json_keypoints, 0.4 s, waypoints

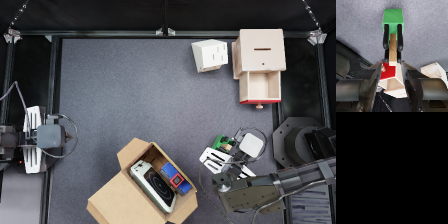R -24 -183 164, 38 -25 -89, 52 85 -2, 29. L 17 267 228, 4 -45 -89, 99 10 -1, 0. Camera -3 -1 857, 14 0 -99, 0 -100 0
{"right": {"points": [-70.1, -152.9, 271.2, -36.9, -203.8, 164.8, -11.4, -161.8, 164.1]}, "left": {"points": [12.4, 320.4, 335.5, 27.0, 267.9, 228.1, 7.1, 265.8, 228.2]}}

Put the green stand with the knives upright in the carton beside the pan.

{"right": {"points": [-56.6, -166.5, 243.2, -21.0, -214.1, 136.1, 3.8, -171.2, 136.7]}}
